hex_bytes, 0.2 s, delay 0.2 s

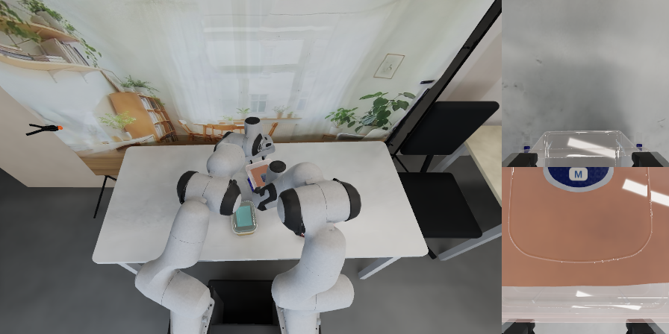R 97 1159 617, -1 100 5, 94 -1 34, 58. L 22 1138 824, 8 99 -7, 94 -5 34, 59. Camera 1255, -1 82 57, 100 1 0

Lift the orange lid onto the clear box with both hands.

7F07F48057F880E82C3BF7F980F8498067F68293D5
